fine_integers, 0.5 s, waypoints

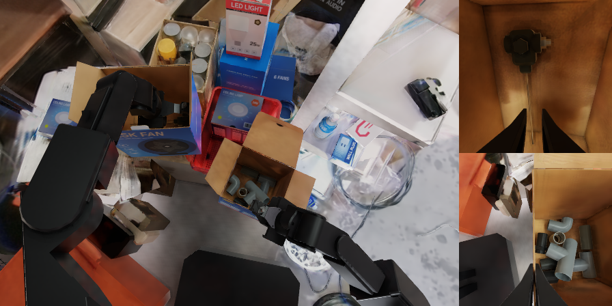R 389 22 306, 15 61 -77, 97 -26 -1, 2. L 610 342 299, 10 1 -99, -98 -18 -10, 16. Camera 349 86 976, 27 5 -96, 17 -99 0
38861,2198,30576,-20829,-15885,-7297,189,60982,34183,29914,-23585,19604,-1101,1553

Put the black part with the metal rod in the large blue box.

38858,2197,30576,-20826,-15888,-7270,0,61039,34861,51071,-21480,17834,-3656,1646
